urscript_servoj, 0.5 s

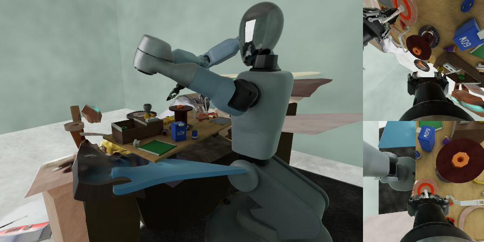R joints -90 -68 52 97 74 -20 -69, 396 -172 739, -22 8 -97, 98 1 -22, 15. L joints 114 50 -106 -126 19 28 67, 513 45 842, 80 -14 -58, -19 87 -46, 72. Camera -327 901 1052, 63 -72 -29, -75 -66 -1
servoj([-1.5640, -1.1894, 0.9058, 1.6893, 1.2954, -0.3518, -1.2058]) # right
rq_move(219) # right
servoj([1.9839, 0.8644, -1.8552, -2.2053, 0.3297, 0.4939, 1.1768]) # left
rq_move(78) # left

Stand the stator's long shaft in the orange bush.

servoj([-1.4306, -1.0809, 0.8980, 1.8928, 1.2295, -0.3160, -0.9936]) # right
rq_move(254) # right
servoj([1.9838, 0.8186, -1.9208, -2.1937, 0.1962, 0.2428, 1.1343]) # left
rq_move(116) # left
